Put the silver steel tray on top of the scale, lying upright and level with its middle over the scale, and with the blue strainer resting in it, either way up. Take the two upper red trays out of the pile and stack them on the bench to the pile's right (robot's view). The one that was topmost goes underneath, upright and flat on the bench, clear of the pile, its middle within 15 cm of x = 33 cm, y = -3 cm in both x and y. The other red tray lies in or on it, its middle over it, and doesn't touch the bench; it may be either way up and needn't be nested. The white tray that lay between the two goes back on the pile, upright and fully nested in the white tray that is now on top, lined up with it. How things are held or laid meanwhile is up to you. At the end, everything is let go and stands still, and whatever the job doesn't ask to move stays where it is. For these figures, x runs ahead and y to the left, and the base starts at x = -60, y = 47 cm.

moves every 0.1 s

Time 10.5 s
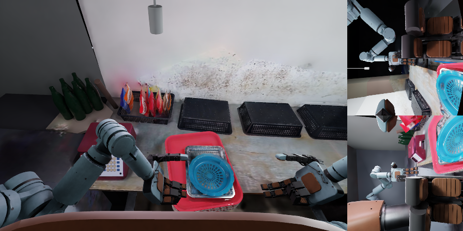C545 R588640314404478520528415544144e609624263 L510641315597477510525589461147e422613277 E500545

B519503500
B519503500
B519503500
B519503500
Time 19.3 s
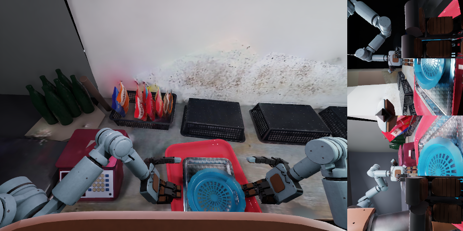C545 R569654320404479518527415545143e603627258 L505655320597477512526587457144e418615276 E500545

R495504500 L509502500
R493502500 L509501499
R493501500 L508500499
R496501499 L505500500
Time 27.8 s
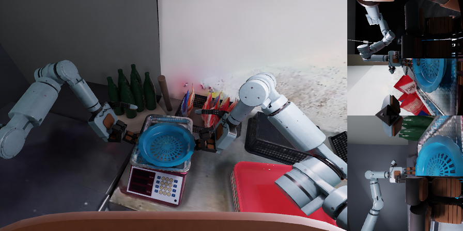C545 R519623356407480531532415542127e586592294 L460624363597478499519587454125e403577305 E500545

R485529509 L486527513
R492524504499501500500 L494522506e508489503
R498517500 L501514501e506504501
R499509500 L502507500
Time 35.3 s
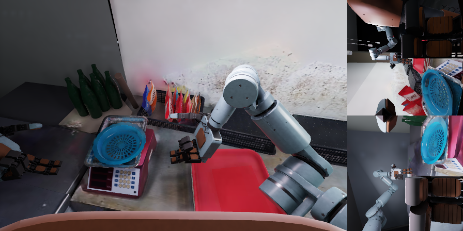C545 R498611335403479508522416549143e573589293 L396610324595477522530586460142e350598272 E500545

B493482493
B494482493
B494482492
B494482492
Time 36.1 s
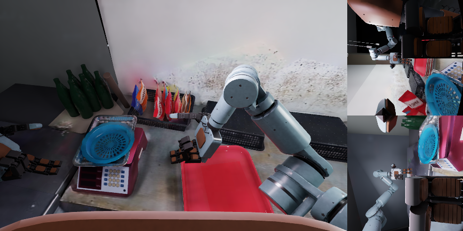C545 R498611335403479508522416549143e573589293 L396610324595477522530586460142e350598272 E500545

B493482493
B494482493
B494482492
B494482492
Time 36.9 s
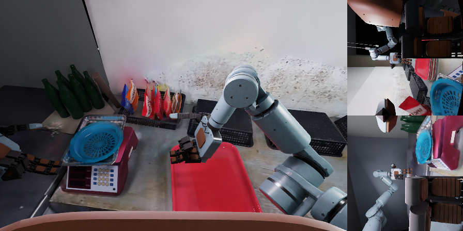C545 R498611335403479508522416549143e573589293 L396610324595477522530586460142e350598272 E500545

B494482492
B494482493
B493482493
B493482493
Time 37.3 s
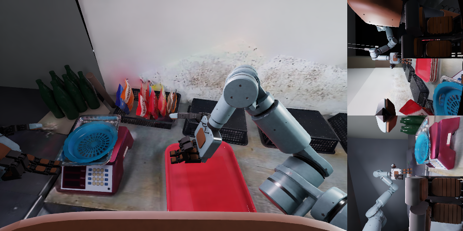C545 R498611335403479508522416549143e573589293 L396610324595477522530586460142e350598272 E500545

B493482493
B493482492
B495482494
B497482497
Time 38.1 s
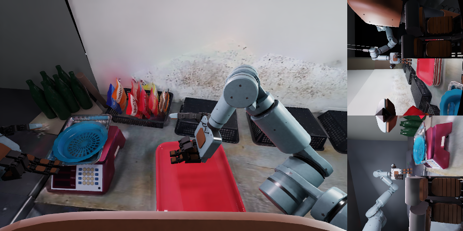C545 R498611335403479508522416549143e573589293 L396610324595477522530586460142e350598272 E500545

B501481500
B501481500
B502481500
B502481499
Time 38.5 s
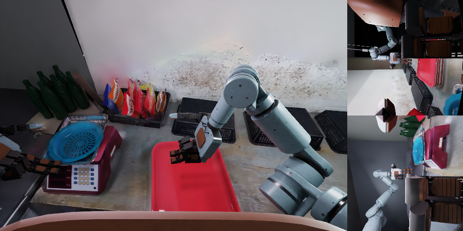C545 R498611335403479508522416549143e573589293 L396610324595477522530586460142e350598272 E500545

B502481500
B502481500
B502481500
B502481500
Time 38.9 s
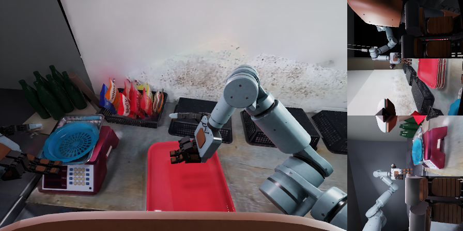C545 R498611335403479508522416549143e573589293 L396610324595477522530586460142e350598272 E500545

B502481500
B502481500
B502481500
B502482500
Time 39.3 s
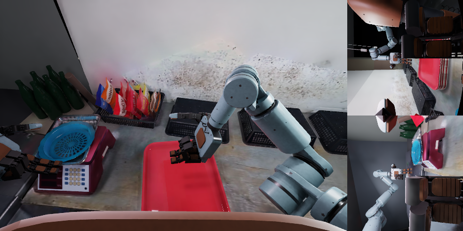C545 R498611335403479508522416549143e573589293 L396610324595477522530586460142e350598272 E500545

B502482500
B502482500
B502481500
B501481500
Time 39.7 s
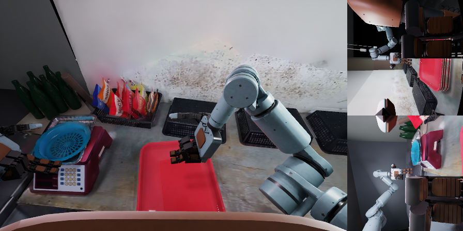C545 R498611335403479508522416549143e573589293 L396610324595477522530586460142e350598272 E500545

B501481500
B502481500
B502481500
B502481500
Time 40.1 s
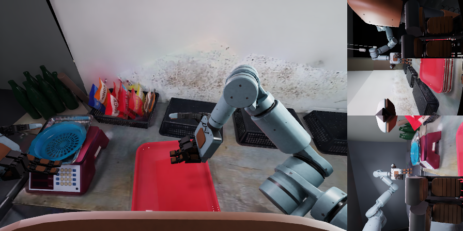C545 R498611335403479508522416549143e573589293 L396610324595477522530586460142e350598272 E500545

B502481500
B502481500
B502481500
B502481500
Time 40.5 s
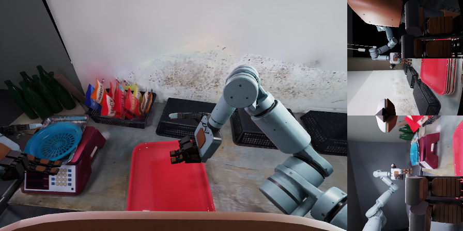C545 R498611335403479508522416549143e573589293 L396610324595477522530586460142e350598272 E500545

B502481500
B502481500
B502481500
B502481500
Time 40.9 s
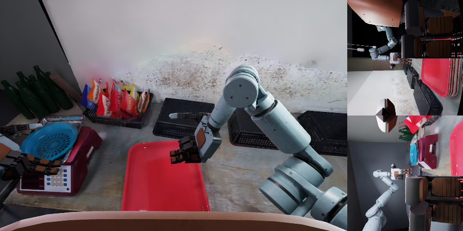C545 R498611335403479508522416549143e573589293 L396610324595477522530586460142e350598272 E500545

B502481500
B502481500
B501481500
B501481500
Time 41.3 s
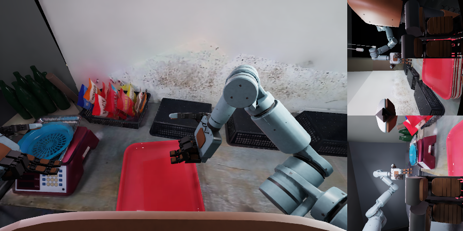C545 R498611335403479508522416549143e573589293 L396610324595477522530586460142e350598272 E500545

B502481500
B502481500
B502481500
B502481500
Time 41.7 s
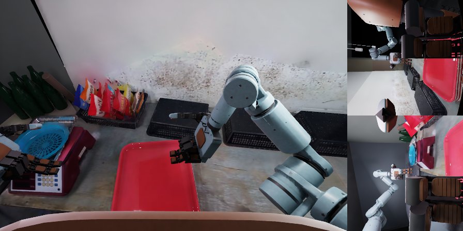C545 R498611335403479508522416549143e573589293 L396610324595477522530586460142e350598272 E500545

B502481500
B502482500
B502482499
B502482500
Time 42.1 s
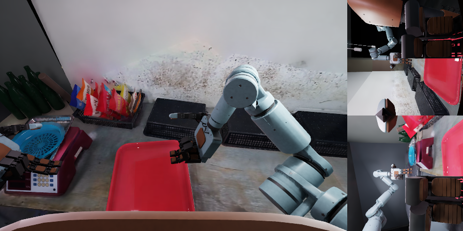C545 R498611335403479508522416549143e573589293 L396610324595477522530586460142e350598272 E500545

B502481500
B502481500
B502481500
B502481500
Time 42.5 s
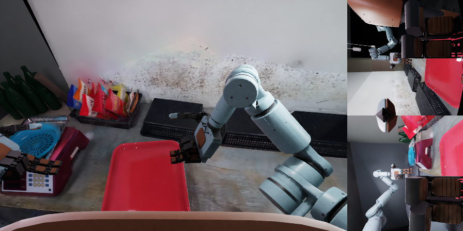C545 R498611335403479508522416549143e573589293 L396610324595477522530586460142e350598272 E500545

B502481500
B501481500
B501481500
B502481500
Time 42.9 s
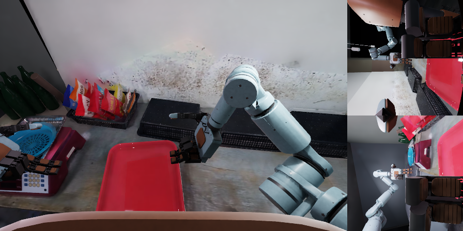C545 R498611335403479508522416549143e573589293 L396610324595477522530586460142e350598272 E500545

B502481500
B502481500
B502481500
B502481500
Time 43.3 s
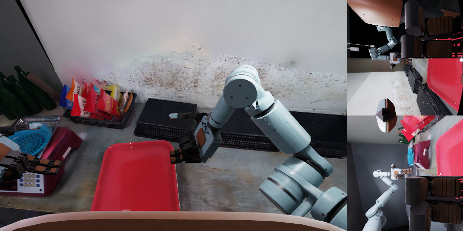C545 R498611335403479508522416549143e573589293 L396610324595477522530586460142e350598272 E500545

B502481500
B502481500
B502481500
B502481500
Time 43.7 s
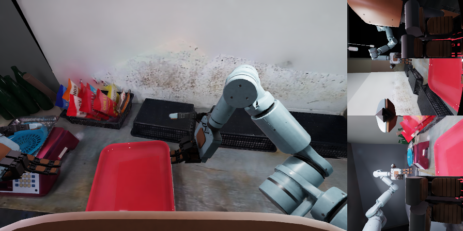C545 R498611335403479508522416549143e573589293 L396610324595477522530586460142e350598272 E500545

B502481500
B502481500
B501486500
B501491500
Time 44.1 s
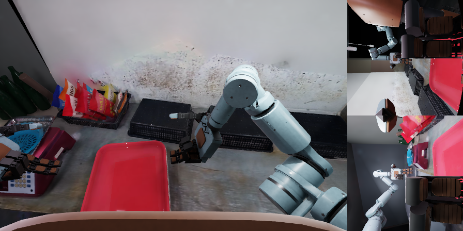C545 R498611335403479508522416549143e573589293 L396610324595477522530586460142e350598272 E500545

hold
hold
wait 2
R500506500 L500507501
R500513500 L501513501
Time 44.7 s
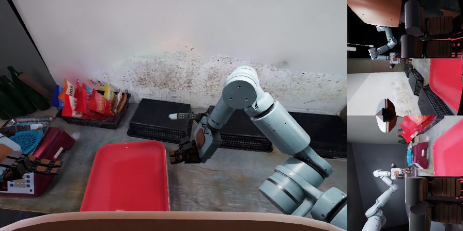C545 R497612334403479508522415549143e573590292 L396612325595477522530587460142e350599270 E500545

R501529500 L501529501
R501542500500501500500 L501542502e492507478
R502552500 L501552502e493507476
R502557500500501500500 L499558501499501501500
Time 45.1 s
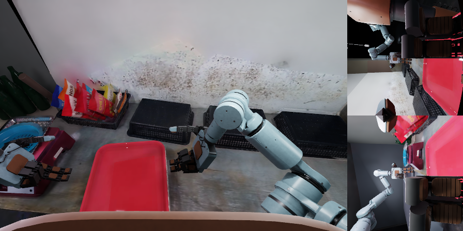C545 R497631335403478508523415548143e575599288 L397631326595477521529587461142e349603263 E500545

R502553500 L501552500
R502547499 L501546500
R501532499 L501532500
R501519499 L501518499
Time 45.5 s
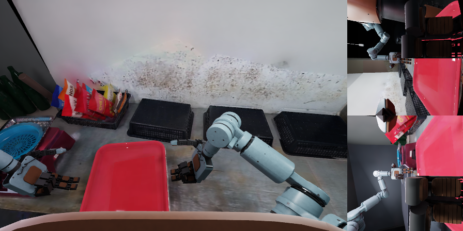C545 R498648335403479509523415548143e576605283 L397648326595478521529587460142e352609259 E500545

R500509499 L500508499
R500503500e504499503 L500502500
Re504498503
hold
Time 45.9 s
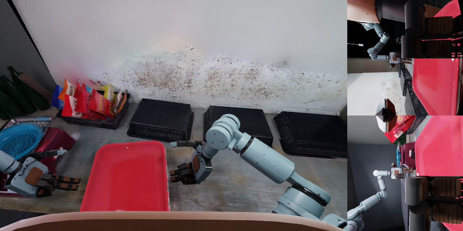C545 R498649334403479509523415548143e577605283 L397649326595478521529587460142e353609258 E500545

hold
hold
hold
hold
R499503499 L503503498
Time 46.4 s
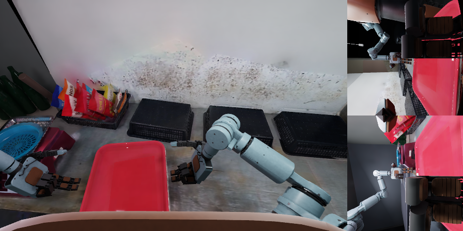C545 R498649335403479509523415548143e576605283 L397649326595478521529587460142e353610258 E500545

R498506497 L506507497
R496509497499500499500 L510510495
R495512496 L513512494
R493508497 L512508496
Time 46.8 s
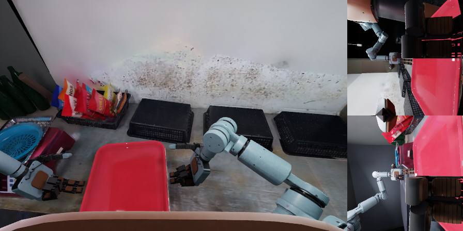C545 R496653334403480510522416549143e575605283 L401653324595478521529587460142e355612256 E500545

R492504498 L510503499
R493501498 L508501500
R494500498e501496504 L507501500
R497500500e503496504 L503501500
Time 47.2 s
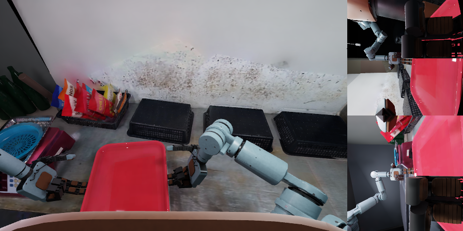C545 R494654333402480509522415549145e574604283 L404654324595478521529587460144e356613256 E500545

hold
hold
hold
R500500500500500500473 L501500500501500500472
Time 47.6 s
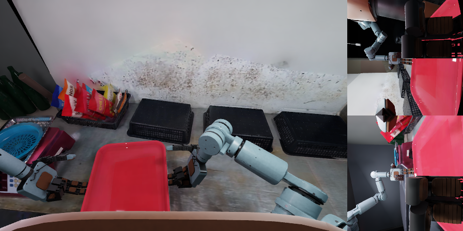C545 R494655333402481510522415549138e574604283 L404654324595478521529587460138e356613256 E500545

R500500500500500500473 L501500500501500500472
R499500500 L500500500500500500492
hold
hold
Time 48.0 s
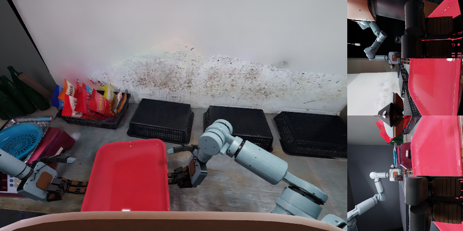C545 R495655333402481510521415549121e574604283 L404655324595478522529587460126e356613256 E500545

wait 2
R499494499 L500494500
R499489499 L500489500
R499488499500501501500 L501489501500502500500
R499489497 L501490503
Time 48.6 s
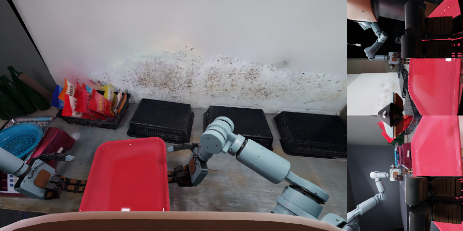C545 R495651333402481511522415548121e575604283 L404651325595479521528587460125e355612258 E500545

R500494493500504500500 L500494508500504500500
R500499490500507500500 L500498510500507500500
R500500487500506501500 L501499512500507499500
R500500487500506501500e510512492 L502499513501507499500
